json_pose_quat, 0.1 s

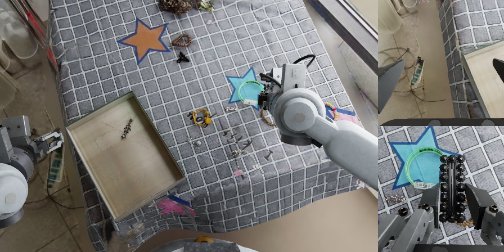R 512 -164 79, 50 -2 -87, -5 -100 0, 29. L 378 415 133, 63 14 -77, 23 -97 0, 98. Camera 107 43 966, 34 1 -94, 3 -100 0
{"right": {"position": [0.512, -0.164, 0.079], "rotation": [0.004, 0.966, -0.022, 0.259], "gripper": 0.029}, "left": {"position": [0.378, 0.415, 0.133], "rotation": [0.038, -0.934, -0.107, -0.339], "gripper": 0.098}}

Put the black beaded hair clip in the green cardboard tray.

{"right": {"position": [0.477, -0.103, 0.080], "rotation": [-0.010, 0.965, 0.033, 0.259], "gripper": 0.000}}
